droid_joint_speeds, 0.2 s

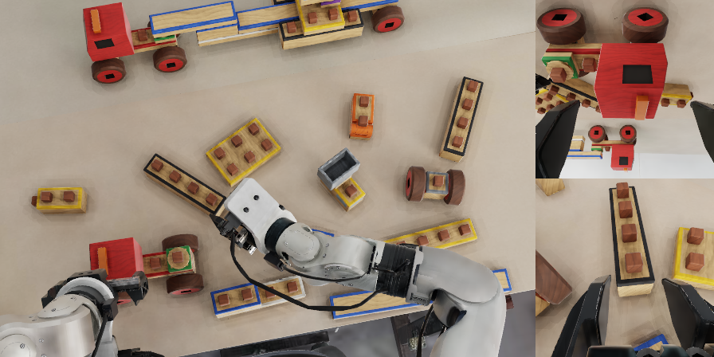R joints -61 -39 69 -8 75 20 -26, 325 51 45, 56 62 -55, 73 -68 -2, 39. L joints -120 111 -101 -37 20 -48 -60, 216 200 142, 39 -2 -92, -2 100 -3, 80. Camera 70 17 929, 31 -3 -95, -10 -100 0

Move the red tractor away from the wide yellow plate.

[0.00, 0.03, 0.00, 0.05, -0.01, -0.01, 0.03, 0.53, 0.00, 0.00, 0.00, 0.00, 0.00, 0.00, 0.00, 0.01]
